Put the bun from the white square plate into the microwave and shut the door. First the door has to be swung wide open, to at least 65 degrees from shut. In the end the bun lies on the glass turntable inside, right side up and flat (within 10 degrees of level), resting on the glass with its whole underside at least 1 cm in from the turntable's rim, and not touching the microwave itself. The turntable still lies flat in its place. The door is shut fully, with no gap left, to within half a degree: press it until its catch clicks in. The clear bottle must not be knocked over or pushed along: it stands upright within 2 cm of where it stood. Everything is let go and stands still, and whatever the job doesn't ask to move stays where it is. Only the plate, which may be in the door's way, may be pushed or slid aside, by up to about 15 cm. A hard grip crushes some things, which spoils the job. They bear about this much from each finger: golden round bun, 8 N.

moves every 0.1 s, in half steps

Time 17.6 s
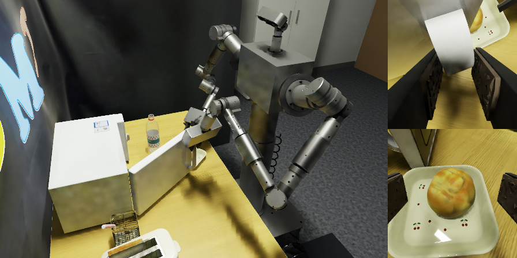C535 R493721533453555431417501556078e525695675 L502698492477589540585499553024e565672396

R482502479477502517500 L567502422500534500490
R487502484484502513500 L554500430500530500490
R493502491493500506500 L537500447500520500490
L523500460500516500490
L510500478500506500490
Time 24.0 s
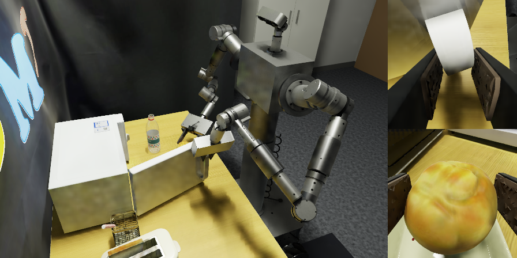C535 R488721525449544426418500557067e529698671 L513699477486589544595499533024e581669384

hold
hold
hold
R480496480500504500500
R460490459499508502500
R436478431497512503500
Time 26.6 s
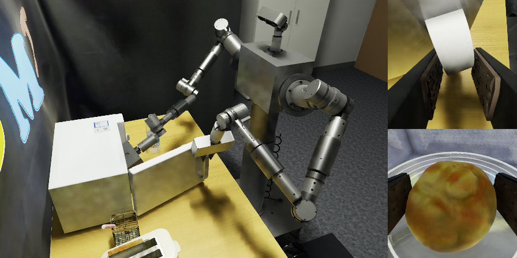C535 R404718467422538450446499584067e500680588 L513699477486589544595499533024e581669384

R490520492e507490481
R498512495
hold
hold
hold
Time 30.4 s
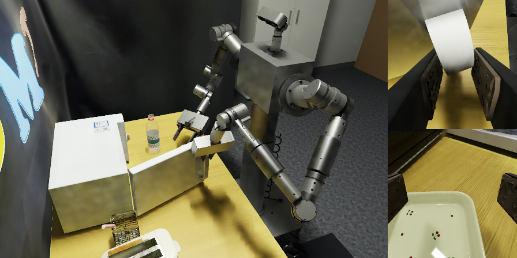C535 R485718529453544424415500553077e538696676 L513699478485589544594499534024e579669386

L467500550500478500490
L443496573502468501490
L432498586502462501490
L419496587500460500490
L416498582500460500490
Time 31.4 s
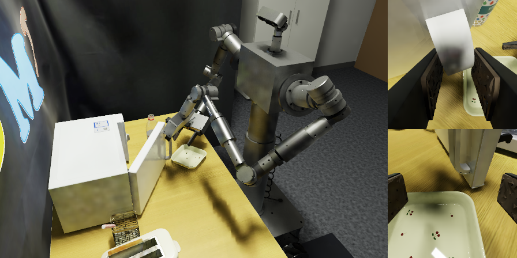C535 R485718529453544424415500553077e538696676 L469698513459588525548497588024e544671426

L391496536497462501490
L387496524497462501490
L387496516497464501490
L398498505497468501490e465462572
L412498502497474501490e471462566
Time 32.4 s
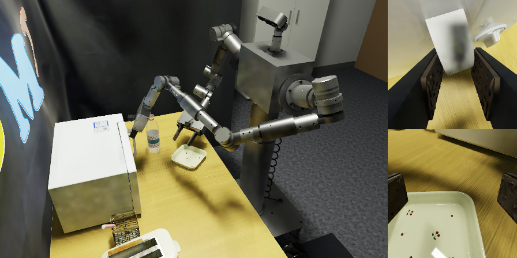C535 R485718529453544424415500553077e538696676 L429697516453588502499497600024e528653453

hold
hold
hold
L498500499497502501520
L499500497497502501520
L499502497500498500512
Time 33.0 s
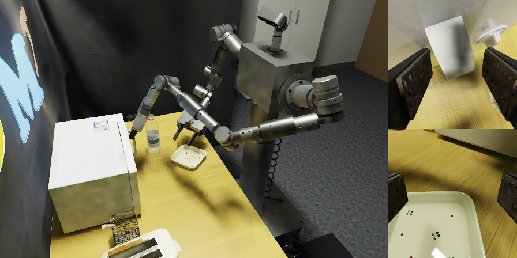C535 R485718529453544424415500553077e538696676 L428697515452588501502500600043e527653453

hold
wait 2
L513480499
L527462497
L545450489
L556446482500502500500
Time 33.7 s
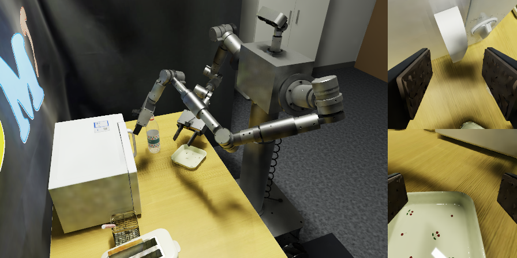C535 R485718529453544424415500553077e538696676 L436689515452588501503501600043e528654450

L554456480
L550468476
L537480480
L527486484
L514494492
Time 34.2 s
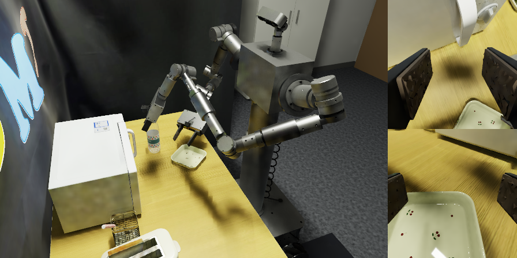C535 R485718529453544424415500553077e538696676 L446682510453588501503501600043e529657444

L503500497
hold
hold
hold
hold
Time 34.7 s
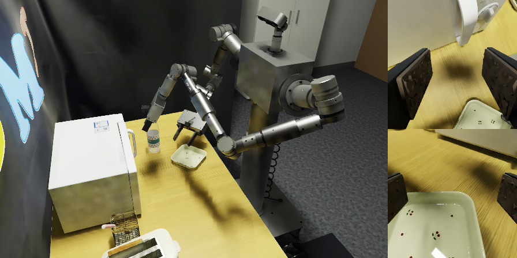C535 R485718529453544424415500553077e538696676 L446682510453588501503500600043e529657444

hold
hold
hold
hold
hold
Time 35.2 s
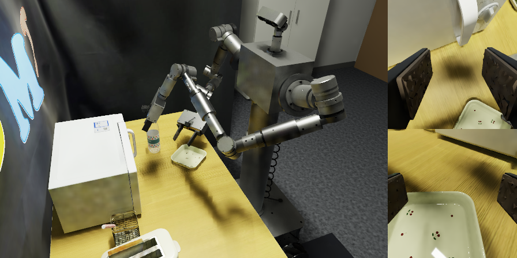C535 R485718529453544424415500553077e538696676 L446682510453588501503500600043e529657444

hold
hold
hold
hold
hold
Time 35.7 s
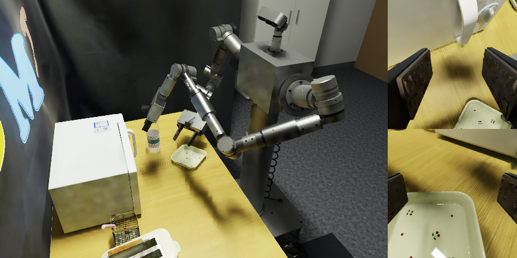C535 R485718529453544424415500553077e538696676 L446682510453588501503500600043e529657444

done
